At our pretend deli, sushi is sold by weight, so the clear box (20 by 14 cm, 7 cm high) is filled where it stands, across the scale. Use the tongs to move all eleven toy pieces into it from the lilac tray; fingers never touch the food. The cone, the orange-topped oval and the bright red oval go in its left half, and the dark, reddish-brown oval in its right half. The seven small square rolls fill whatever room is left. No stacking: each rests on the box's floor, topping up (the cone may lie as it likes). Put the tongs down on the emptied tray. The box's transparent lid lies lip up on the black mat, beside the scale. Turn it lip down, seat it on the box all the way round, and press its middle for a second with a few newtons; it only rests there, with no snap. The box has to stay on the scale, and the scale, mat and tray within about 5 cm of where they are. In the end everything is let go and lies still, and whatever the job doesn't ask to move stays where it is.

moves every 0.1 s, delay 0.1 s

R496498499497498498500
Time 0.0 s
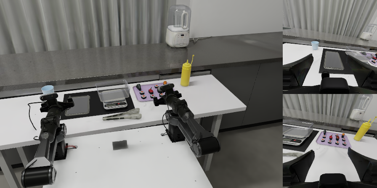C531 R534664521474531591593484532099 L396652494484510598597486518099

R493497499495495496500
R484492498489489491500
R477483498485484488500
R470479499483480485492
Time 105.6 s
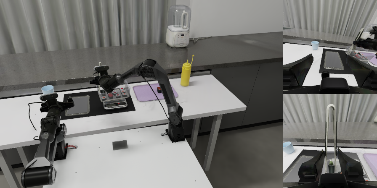C531 R440651556469526591595500533037 L396652494484510598597486518099

R526457502503502508500
R538459506504503507500
R553471512505503504500
R564480519506504502500
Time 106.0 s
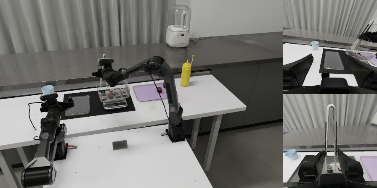C531 R445639555467521592595506532037 L396652494484510598597486518099

R568490521506503501500
R567496521505502500500
R565502521505501499500
R565505521504502498500
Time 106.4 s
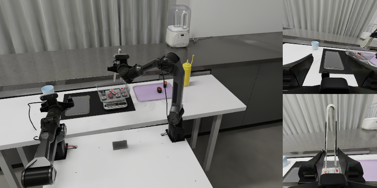C531 R470632563472513595596507527037 L396652494484510598597486518099

R564508522503504498500
R564509522502505498500
R565511524501507498500
R566512525500508499500
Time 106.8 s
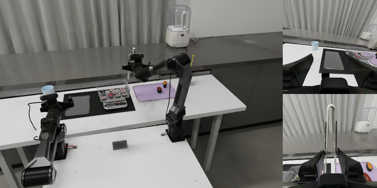C531 R492632570475510596597504524037 L396652494484510598597486518099

R566514526499510499500
R567515527498511499500
R568517529497513499500
R570518530497514500500
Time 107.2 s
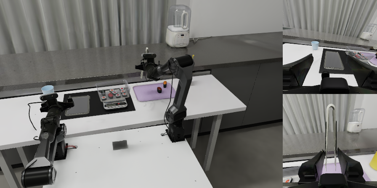C531 R512635578484511598599501516037 L396652494484510598597486518099

R569522531496515500500
R568526532495516501500
R561529532494515501500
R556530530494515502500
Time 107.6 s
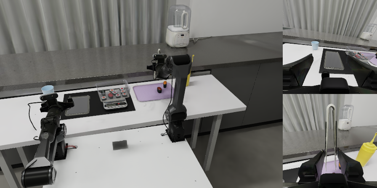C531 R533642587498517599600498503037 L396652494484510598597486518099

R543526524495512503500
R532521518497510503500
R521511510500508503500
R515504506501506503500
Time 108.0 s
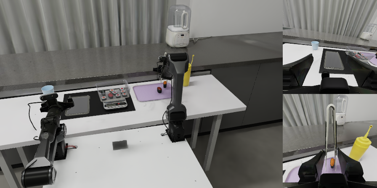C531 R543651593506524597600497495037 L396652494484510598597486518099

R512499504503506503500
R512497503503506503500
R512497503503506503500
R512497503503506503500
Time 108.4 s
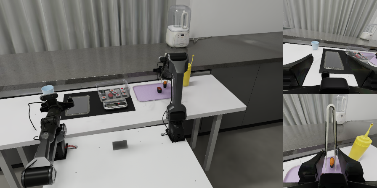C531 R544652593506525597600497494037 L396652494484510598597486518099

R511497503503505503500
R508497502502503502500
R505497501
R502499500
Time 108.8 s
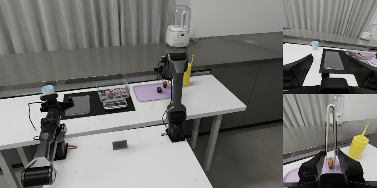C531 R546652594510523597599499490037 L396652494484510598597486518099

hold
hold
hold
hold
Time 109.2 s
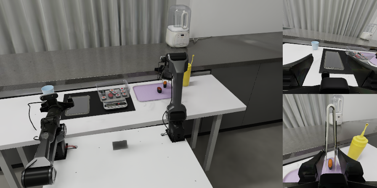C531 R547651594510523597599500490037 L396652494484510598597486518099

R500501505
R500501511501501500500
R501503520
R501505526
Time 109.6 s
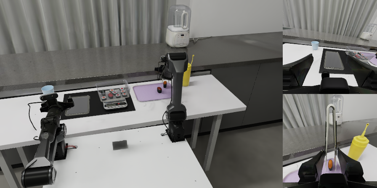C531 R547652597511523597599500489037 L396652494484510598597486518099

R501511524499500499500
R501516518497500499500
R500515510
R498511505
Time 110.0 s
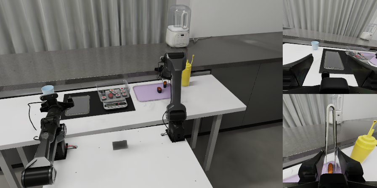C531 R548657604512524596599500488037 L396652494484510598597486518099

R498504502
R498498501
R498495501
R498494501
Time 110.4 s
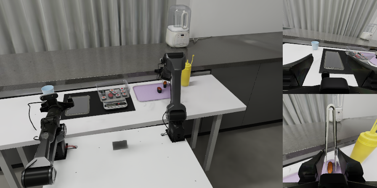C531 R548660604512526596599500487037 L396652494484510598597486518099

R498495501
R498496500
R499497500500500500486
R499498500500500500486
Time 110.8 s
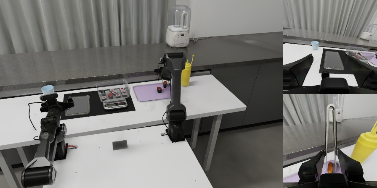C531 R548659605512526596599500488034 L396652494484510598597486518099

R499498500500500500493
R499498499500500500495
R499499499500500500495
R499500499499500500495
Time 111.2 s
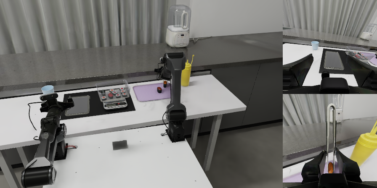C531 R547659605512525596599500488028 L396652494484510598597486518099

R499495498500500500505
R499489496502500500500
R494474490505499500500
R488462483508497501500
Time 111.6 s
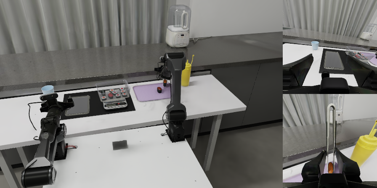C531 R547655604512523597599500488028 L396652494484510598597486518099

R474460475508495501500
R462462470508493501500
R451471467506491501500
R446476466505491501500
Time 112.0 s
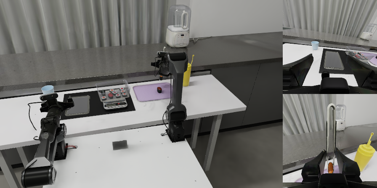C531 R538640597505513599600503495028 L396652494484510598597486518099

R442483467504492501500
R440487467503492501500
R439491468501492501500
R439494469499492501500
